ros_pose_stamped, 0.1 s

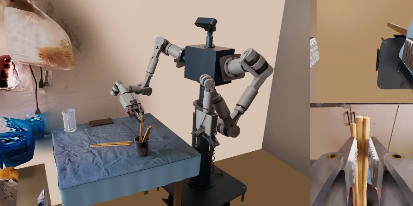R 504 67 226, 8 92 -39, 99 -10 -3, 12. L 377 425 166, 0 -1 -100, 0 -100 1, 81. Camera 1167 1184 794, -53 -78 -34, -83 56 0
right_pose: {position: {x: 0.5037, y: 0.0665, z: 0.2261}, orientation: {x: -0.624, y: -0.554, z: -0.400, w: 0.379}}
right_gripper: {position: 0.0120}
left_pose: {position: {x: 0.3772, y: 0.4253, z: 0.1658}, orientation: {x: 1.000, y: -0.001, z: 0.002, w: 0.005}}
left_gripper: {position: 0.0806}

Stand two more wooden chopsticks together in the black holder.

right_gripper: {position: 0.0507}
